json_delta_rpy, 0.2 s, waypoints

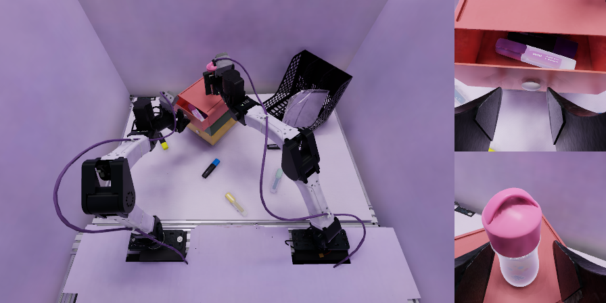R 574 89 289, 91 42 0, 42 -91 -1, 70. L 455 222 188, 77 -57 -29, -59 -80 0, 55. Camera -127 20 854, 52 2 -85, 0 -100 -2

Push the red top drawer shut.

{"right": {"position": {"x": -1.0, "y": 0.2, "z": -3.5}, "rotation": {"roll": -0.4, "pitch": 0.2, "yaw": 0.1}}, "left": {"position": {"x": 24.5, "y": -28.6, "z": 7.5}, "rotation": {"roll": -1.0, "pitch": -1.0, "yaw": -2.4}}}
